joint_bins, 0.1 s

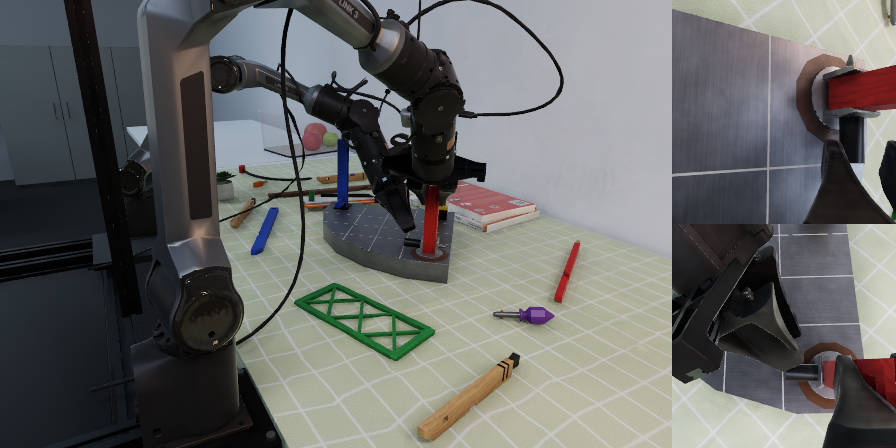R joints 8 93 -62 47 37 -74, 392 -145 140, 44 46 -77, 72 -69 0, 20. L joints -34 127 -100 -46 47 28, 387 -89 78, 8 -68 -73, -61 -62 50, 23. Camera -46 -676 337, 42 84 -34, 89 -45 0

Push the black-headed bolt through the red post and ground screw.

124 126 136 147 127 107 0 128 128 128 128 128 128 58
